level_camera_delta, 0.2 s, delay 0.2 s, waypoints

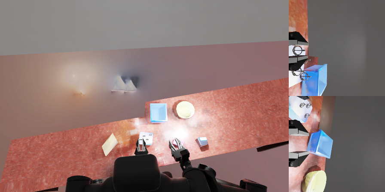R 179 1176 245, -33 31 89, 94 0 35, 33. L -30 1263 266, -6 2 100, 100 0 6, 22. Camera 1344, 0 90 43, 100 0 0

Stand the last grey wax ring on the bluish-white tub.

R501500500500500500501 L500500500500500500510
